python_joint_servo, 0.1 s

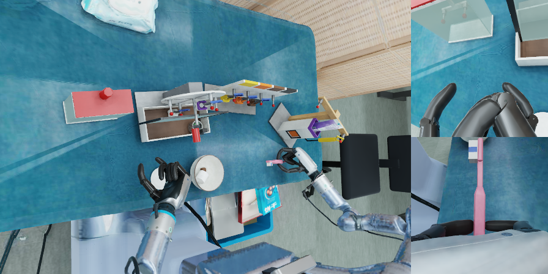R joints 24 -68 -11 -90 -81 60 31, 282 -317 65, -9 78 -61, 99 0 -14, 13, tips -5 100 107, -24 111 137, -25 80 84, -39 82 69, -57 80 61. L joints -41 -66 14 -123 72 57 130, 309 214 121, 48 45 -75, 18 -89 -42, 55, tips 31 86 124, 57 130 143, 46 80 85, 53 84 62, 67 80 48. Camera 347 493 797, 4 -56 -83, -4 -83 55
right.servo_j([0.422, -1.184, -0.200, -1.563, -1.408, 1.039, 0.542])
right.gripper.move(0.013)
right.move_thumb(-0.005, 0.100, 0.107)
right.move_index(-0.024, 0.111, 0.137)
right.move_middle(-0.025, 0.080, 0.084)
right.move_ring(-0.039, 0.082, 0.069)
right.move_little(-0.057, 0.080, 0.061)
left.servo_j([-0.717, -1.152, 0.249, -2.141, 1.248, 1.002, 2.263])
left.gripper.move(0.055)
left.move_thumb(0.031, 0.086, 0.124)
left.move_index(0.057, 0.130, 0.143)
left.move_middle(0.046, 0.080, 0.085)
left.move_ring(0.053, 0.084, 0.062)
left.move_little(0.067, 0.080, 0.048)

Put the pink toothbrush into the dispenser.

right.servo_j([0.441, -1.163, -0.209, -1.551, -1.407, 0.976, 0.720])
right.gripper.move(0.000)
right.move_index(-0.024, 0.110, 0.137)
left.gripper.move(0.061)
left.move_thumb(0.031, 0.087, 0.124)
